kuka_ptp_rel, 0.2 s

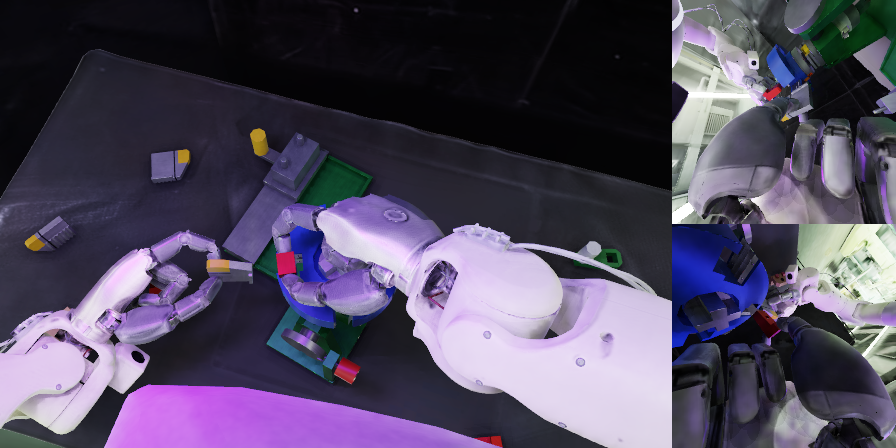R joints 108 -37 -26 114 -58 -11 -13, 358 96 251, -23 67 -70, -94 -33 0, 19, tips -42 -80 197, -40 -107 198, -21 -75 99, -2 -79 92, 15 -87 82. L joints 18 -75 27 110 -48 -37 39, 354 181 183, 32 -94 -10, 95 32 1, 7, tips -40 89 191, -40 104 193, -20 75 102, 0 77 96, 19 83 84. Camera 187 3 796, 38 9 -92, 24 -97 0

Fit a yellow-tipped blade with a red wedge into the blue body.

R: GRIP(0.0)
L: PTP_REL {A1 -2.88, A2 1.14, A3 2.82, A4 0.26, A5 0.18, A6 -0.19, A7 -0.06}
L: GRIP(0.0)
